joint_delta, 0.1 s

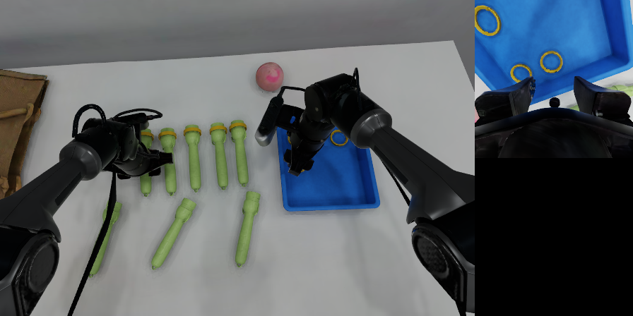R joints 14 137 -106 3 61 -44, 448 -134 78, 6 5 -100, -88 47 -3, 53. L joints -15 139 -95 3 44 -18, 458 192 16, 13 -1 -99, -4 100 -1, 34. Camera 166 18 747, 38 -4 -92, -8 -100 0

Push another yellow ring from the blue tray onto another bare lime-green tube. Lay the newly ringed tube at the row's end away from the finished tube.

R495523489482504512499 L509446534501518523508
